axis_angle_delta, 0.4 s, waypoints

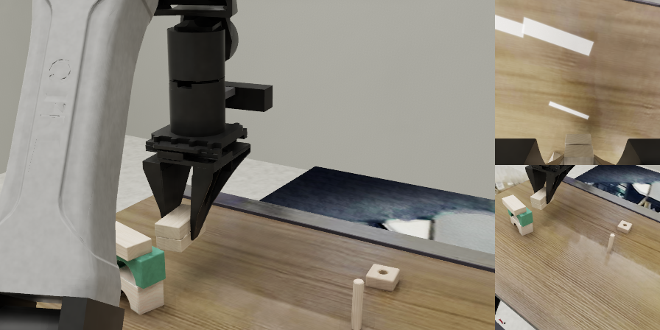R 346 145 54, -1 0 -100, 11 -99 0, 24. Camera -187 -228 337, 83 46 -32, 48 -87 0

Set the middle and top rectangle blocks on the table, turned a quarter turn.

position: -0.2 -0.5 -2.2; rotation: 0.00 0.06 -1.00 13.0; gripper: 1.4
